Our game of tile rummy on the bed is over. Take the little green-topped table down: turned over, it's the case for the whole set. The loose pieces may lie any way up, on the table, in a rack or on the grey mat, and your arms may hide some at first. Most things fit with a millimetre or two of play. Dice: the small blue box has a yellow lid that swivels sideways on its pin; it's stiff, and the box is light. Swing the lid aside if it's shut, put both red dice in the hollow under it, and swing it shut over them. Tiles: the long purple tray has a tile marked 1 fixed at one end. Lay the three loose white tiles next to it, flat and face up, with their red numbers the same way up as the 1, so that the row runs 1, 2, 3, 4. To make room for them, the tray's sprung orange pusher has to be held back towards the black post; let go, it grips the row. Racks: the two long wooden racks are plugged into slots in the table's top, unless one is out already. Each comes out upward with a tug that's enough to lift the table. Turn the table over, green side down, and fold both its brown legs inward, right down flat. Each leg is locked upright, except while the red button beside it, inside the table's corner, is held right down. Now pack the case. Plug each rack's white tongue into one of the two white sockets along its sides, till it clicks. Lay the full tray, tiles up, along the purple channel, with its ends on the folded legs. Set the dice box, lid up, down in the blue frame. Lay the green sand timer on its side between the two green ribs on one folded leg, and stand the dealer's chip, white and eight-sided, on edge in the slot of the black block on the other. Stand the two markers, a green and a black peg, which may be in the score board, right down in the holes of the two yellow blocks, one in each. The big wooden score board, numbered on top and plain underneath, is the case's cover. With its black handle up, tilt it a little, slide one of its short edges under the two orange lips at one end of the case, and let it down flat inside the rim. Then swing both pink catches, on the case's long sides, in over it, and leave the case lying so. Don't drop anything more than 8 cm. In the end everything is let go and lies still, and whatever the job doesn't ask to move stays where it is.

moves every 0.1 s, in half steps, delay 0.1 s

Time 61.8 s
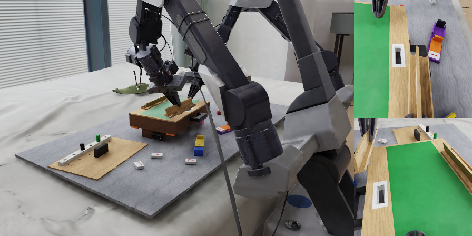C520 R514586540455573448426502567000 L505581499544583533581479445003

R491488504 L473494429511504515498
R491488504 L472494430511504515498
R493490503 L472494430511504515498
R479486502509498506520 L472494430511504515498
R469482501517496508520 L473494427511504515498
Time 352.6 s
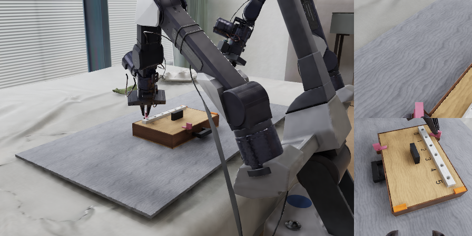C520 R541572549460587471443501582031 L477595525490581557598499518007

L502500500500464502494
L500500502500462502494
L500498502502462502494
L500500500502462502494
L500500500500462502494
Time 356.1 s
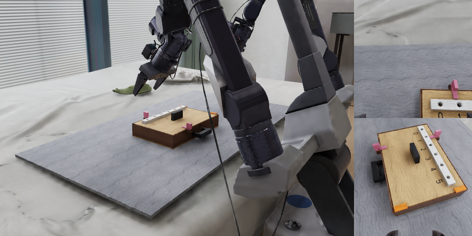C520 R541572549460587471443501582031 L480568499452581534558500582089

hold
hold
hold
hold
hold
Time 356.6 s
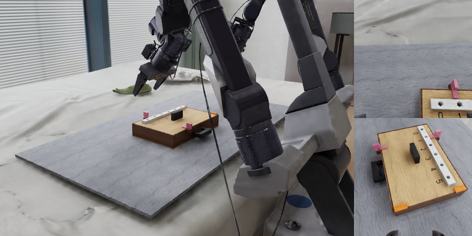C520 R541572549460587471443501582031 L480569499452581534558500582089

hold
hold
hold
hold
hold
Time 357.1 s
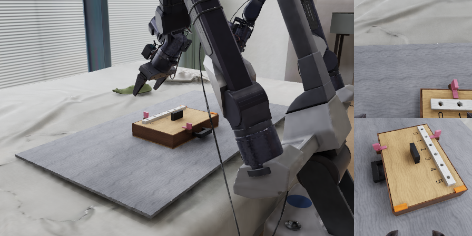C520 R541572549460587471443501582031 L480569499452581534558500582089

hold
hold
hold
hold
hold
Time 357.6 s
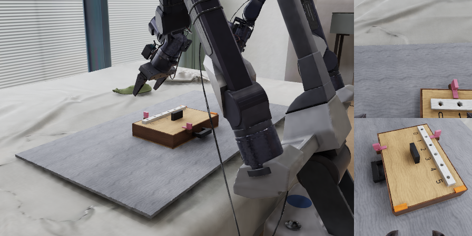C520 R541572549460587471443501582031 L480569499452581534558500582089

done
